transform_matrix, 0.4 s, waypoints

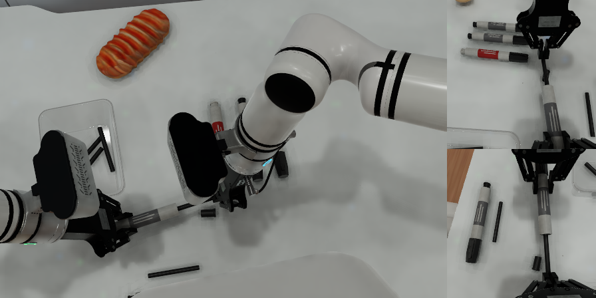R 309 6 55, -6 26 -96, 98 21 -1, 6. L 280 143 52, 10 -48 -87, -98 -21 0, 19. Camera 97 22 774, 36 -4 -93, -11 -99 0
right matrix: -0.198 0.978 -0.060 0.309 0.944 0.207 0.259 0.006 0.265 -0.005 -0.964 0.055; gripper: 0.006
left matrix: 0.184 -0.978 0.102 0.280 -0.849 -0.210 -0.484 0.143 0.495 0.002 -0.869 0.052; gripper: 0.019

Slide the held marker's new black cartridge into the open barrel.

right matrix: -0.202 0.978 -0.056 0.299 0.943 0.209 0.259 0.051 0.265 0.000 -0.964 0.054; gripper: 0.000
left matrix: 0.184 -0.978 0.102 0.280 -0.850 -0.210 -0.484 0.143 0.494 0.002 -0.869 0.052; gripper: 0.000
